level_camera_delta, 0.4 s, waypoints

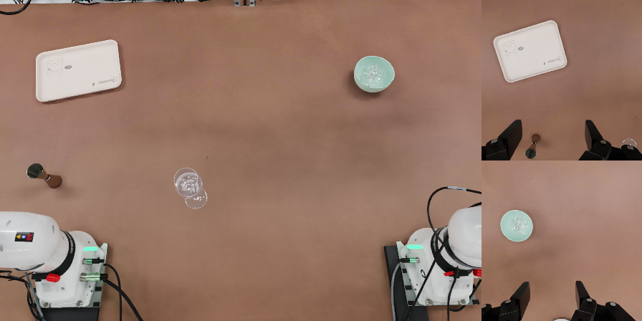R 615 556 647, 0 100 -9, 99 -2 -14, 58. L -471 555 614, 0 100 4, 100 1 -5, 76. Camera 1040, -1 93 36, 100 1 0

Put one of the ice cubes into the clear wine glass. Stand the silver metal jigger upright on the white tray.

R425629522504510500495 L440607376499501500501
